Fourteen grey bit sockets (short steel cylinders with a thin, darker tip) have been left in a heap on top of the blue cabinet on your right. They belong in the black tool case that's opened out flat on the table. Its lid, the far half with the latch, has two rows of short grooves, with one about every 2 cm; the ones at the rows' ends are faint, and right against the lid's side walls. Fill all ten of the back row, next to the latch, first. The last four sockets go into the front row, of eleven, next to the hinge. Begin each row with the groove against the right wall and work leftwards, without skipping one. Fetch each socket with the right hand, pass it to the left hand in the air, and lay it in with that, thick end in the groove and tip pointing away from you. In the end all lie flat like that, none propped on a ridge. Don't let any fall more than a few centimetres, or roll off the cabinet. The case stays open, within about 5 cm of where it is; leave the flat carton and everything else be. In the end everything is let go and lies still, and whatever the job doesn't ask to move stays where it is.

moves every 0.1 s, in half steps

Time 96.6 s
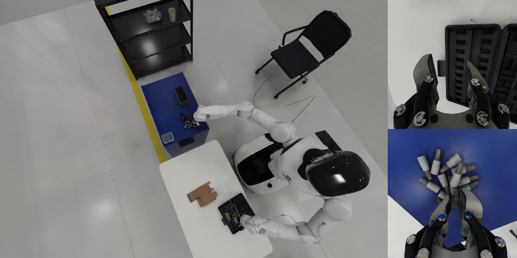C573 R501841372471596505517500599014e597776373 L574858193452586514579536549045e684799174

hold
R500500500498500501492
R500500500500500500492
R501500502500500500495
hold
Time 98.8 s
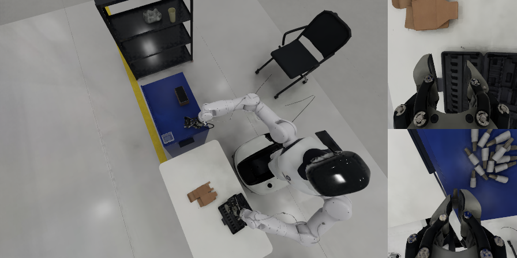C573 R511830356471594480493519598011e605763384 L572852209450582526582535545045e682798175

R545502451478472499490 L491474566513514508500
R545504453480472498490 L492474570513514508500
R544504449478474499490e500414506 L494476570513514508500
R545506451478474497490e493422498 L495476572515516507500e487492498
R547510459480476496490 L494478570515516507500e484488497
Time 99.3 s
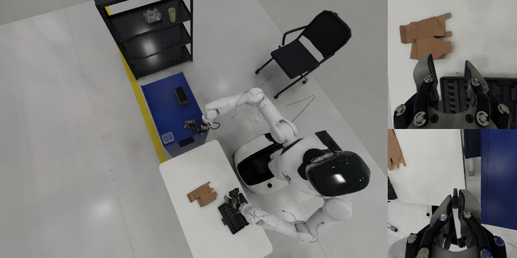C573 R521829341480586453470540587011e607749387 L570846227448574543584536540045e680798176

R545510453477478495490 L492476564513514508500
R544508449475478496490e503516503 L492478564513514508500
R539504442472480499490 L494476568516514509500
R540506444472484497490 L493476566515514507500
R543508445473484496490 L494478568515516507500e477492508
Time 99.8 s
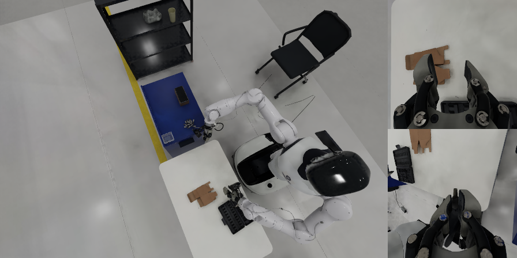C573 R532831328492573432457559569011e607751387 L568839243449563559586537534045e676798178

R542508443473486496490 L494480568513516508500e473490507
R539506442472488497490 L492480564513514508500
R539506440472490499490 L491480566513514508500
R539506440472492499490 L491480566513514508500
R541506442474494498490 L492482568513514508500
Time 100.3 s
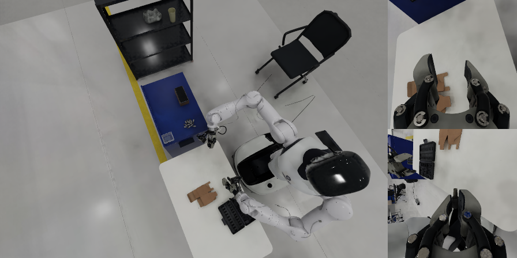C573 R543832313501555417453574548011e609761387 L566834260454551573587540528045e670798182

R542510443474496498490 L490484569513514506500
R542508443475498500490 L487486568513512506500e464490525
R544510443477498500490 L487486568513512506500e465490527
R529506467487498498490 L495494540506508504500
R524506471487500500490 L493498536505506502500
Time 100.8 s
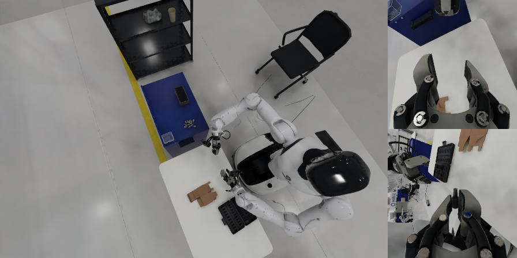C573 R551834302503540409453581534011e612768387 L564830274458541581588541524045e663797188

R521502468486502503490 L490498537506506504500
R528506463485500501490 L490496544506506504500
R516502480491500499490 L494498525
R511502483 L494502519
R511500482496502501490 L492506520500502500500
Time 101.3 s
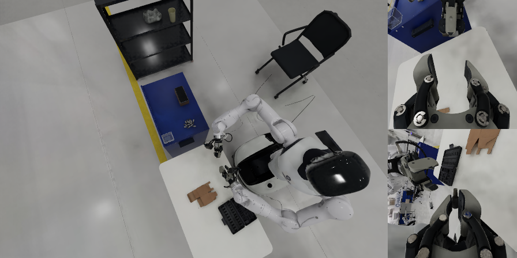C573 R556835295502532405452583528011e614772387 L562830282460538584588542523045e659796194

R513502481494502502490 L493506522
R512502485 L493504517
R508500487 L494504515503500501500
R508500487496500499490e512520498 L495504516
R508500487e514524497 L497506516e488492508
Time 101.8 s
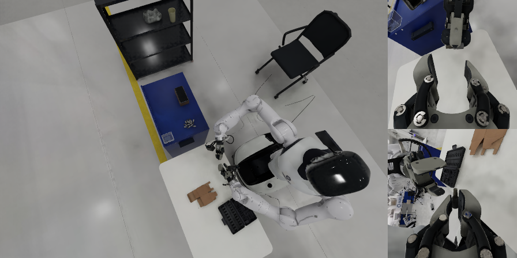C573 R558835291501530405452584525011e615774387 L560831285460536584588542523045e657796197

R507500489 L497504516e488492508
R504498492 L498502507
R499498496 L499500504
hold
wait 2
L500506513501498497500
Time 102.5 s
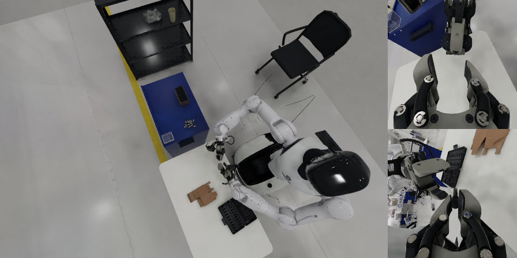C573 R559835290502529404452584525011e616776387 L560832287460536584588542523045e656795198

L499510522505494496500
L501512523506492494500
L502512518504494494500
L500506513503496497500
L496504514
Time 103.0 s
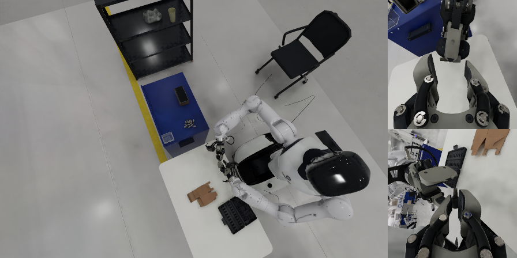C573 R559835290501529404452584525011e616776387 L560834291458535584588539528045e656798201

L493506511
L495504510
L496504508
L497504510
L498502507500500500477
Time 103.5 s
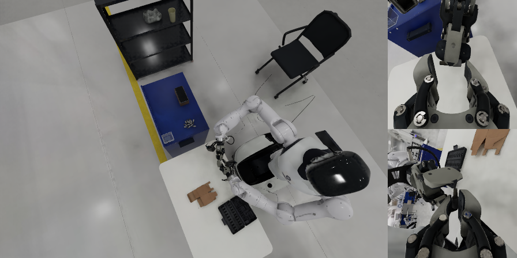C573 R559835290501529404452584525011e616776387 L558835294457535584588538529041e655797204

L501500502500500500477
L500500500500500500485
L502500499500500500490
L502500499500500500490
L502500499500500500490
hold
